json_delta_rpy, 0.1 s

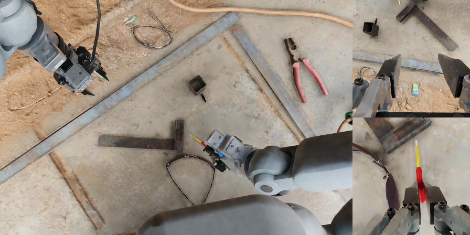R 249 -90 29, 33 33 -88, 70 -71 0, 8. L 412 147 251, -30 -38 -87, -55 82 -17, 45. Camera 109 27 1451, 16 -3 -99, -19 -98 0

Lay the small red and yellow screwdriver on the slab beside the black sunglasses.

{"right": {"position": {"x": 0.1, "y": 0.3, "z": -3.5}, "rotation": {"roll": -0.1, "pitch": -0.1, "yaw": 0.6}, "grip": 0.00}, "left": {"grip": 0.46}}
